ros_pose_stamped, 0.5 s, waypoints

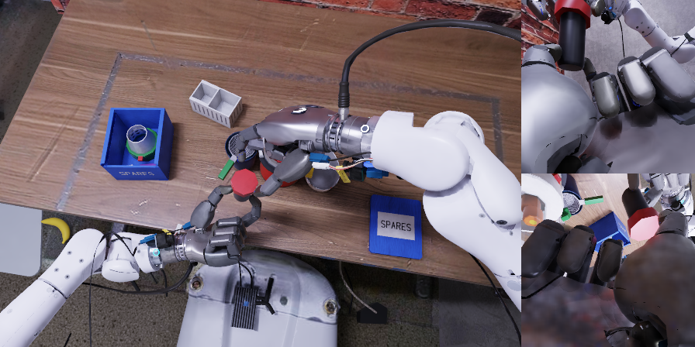R 392 43 267, -38 33 -86, -83 -53 16, 59, tips -58 -129 233, -56 -198 235, -20 -138 138, 3 -141 131, 16 -149 122. L 377 70 199, 45 -24 86, -27 -95 -13, 27, tips -69 154 211, -69 191 214, -36 150 119, -14 155 117, 2 161 108. Camera 187 0 810, 36 6 -93, 17 -99 0
right_pose: {position: {x: 0.3921, y: 0.0434, z: 0.2674}, orientation: {x: -0.837, y: 0.481, z: 0.257, w: 0.050}}
right_gripper: {position: 0.0588}
right_thumb: {thumb_x: -0.0578, thumb_y: -0.1292, thumb_z: 0.2333}
right_index: {index_x: -0.0560, index_y: -0.1981, index_z: 0.2346}
right_middle: {middle_x: -0.0203, middle_y: -0.1379, middle_z: 0.1378}
right_ring: {ring_x: 0.0029, ring_y: -0.1411, ring_z: 0.1311}
right_little: {little_x: 0.0163, little_y: -0.1489, little_z: 0.1222}
left_pose: {position: {x: 0.3766, y: 0.0698, z: 0.1995}, orientation: {x: 0.248, y: -0.097, z: 0.957, w: 0.119}}
left_gripper: {position: 0.0266}
left_thumb: {thumb_x: -0.0692, thumb_y: 0.1537, thumb_z: 0.2110}
left_index: {index_x: -0.0694, index_y: 0.1915, index_z: 0.2135}
left_middle: {middle_x: -0.0364, middle_y: 0.1500, middle_z: 0.1187}
left_ring: {ring_x: -0.0143, ring_y: 0.1554, ring_z: 0.1169}
left_little: {little_x: 0.0021, little_y: 0.1606, little_z: 0.1084}

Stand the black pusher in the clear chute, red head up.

right_pose: {position: {x: 0.3926, y: 0.0432, z: 0.2670}, orientation: {x: -0.836, y: 0.481, z: 0.258, w: 0.049}}
right_gripper: {position: 0.0623}
right_thumb: {thumb_x: -0.0575, thumb_y: -0.1299, thumb_z: 0.2332}
right_ring: {ring_x: 0.0030, ring_y: -0.1410, ring_z: 0.1312}
left_pose: {position: {x: 0.3640, y: 0.0631, z: 0.1810}, orientation: {x: 0.283, y: -0.028, z: 0.951, w: 0.123}}
left_gripper: {position: 0.0000}
left_thumb: {thumb_x: -0.0696, thumb_y: 0.1530, thumb_z: 0.2113}
left_little: {little_x: 0.0021, little_y: 0.1606, little_z: 0.1085}
